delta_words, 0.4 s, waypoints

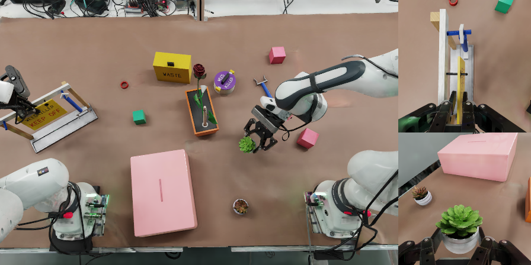R 206 947 284, -52 67 -52, -59 16 79, 61. L -639 827 392, 13 98 12, 57 2 -82, 13. Camera 1045, 0 94 34, 100 0 0

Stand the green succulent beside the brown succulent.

R left 52 down 32 near 119 tipnear 2 ccw 18 tipleft 14 close 40 L right 0 close 1
